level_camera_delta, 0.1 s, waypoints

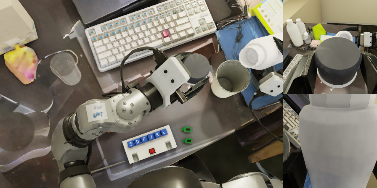R 293 808 273, -50 8 86, 54 -75 38, 72. L 105 657 187, 78 28 56, 58 0 -82, 53. Camera 984, 0 98 20, 100 0 0

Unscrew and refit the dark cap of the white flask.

R504483501516499488488 L500500500500500499477
